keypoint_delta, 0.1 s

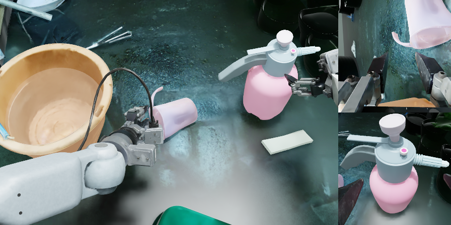R 321 867 607, -28 56 78, 92 -9 39, 101. L -59 1011 559, 26 59 76, 3 78 -62, 35. Camera 1179, 0 87 49, 100 0 0

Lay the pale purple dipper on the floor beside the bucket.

R500500500496501498504500502 L503498499502499500502499500
